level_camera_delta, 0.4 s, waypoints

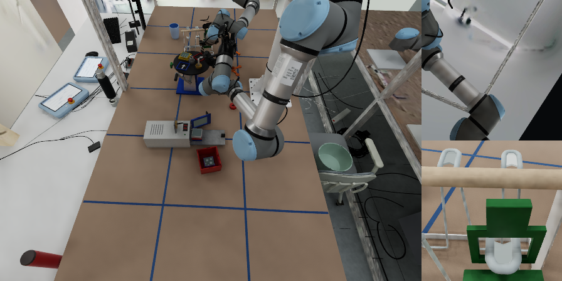R -14 953 1507, -15 71 69, 98 0 20, 64. L 98 555 1009, 15 -31 94, -51 -84 -19, 72. Camera 1048, 1 83 55, 100 -1 0

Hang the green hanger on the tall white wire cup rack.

R500508502500500500460 L500500500500500500501
